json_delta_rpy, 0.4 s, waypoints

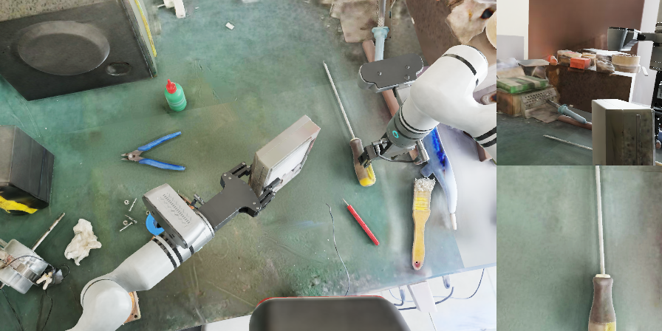R 372 -200 76, -1 0 -100, 23 -97 0, 51. L 326 28 138, 62 -74 -25, -75 -66 9, 41. Camera 120 59 912, 28 -1 -96, -3 -100 0

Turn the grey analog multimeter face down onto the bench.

{"right": {"rotation": {"roll": 0.1, "pitch": -0.3, "yaw": 0.3}}, "left": {"position": {"x": -4.0, "y": 0.1, "z": -6.0}, "rotation": {"roll": 30.5, "pitch": -26.3, "yaw": -18.2}, "grip": 0.00}}
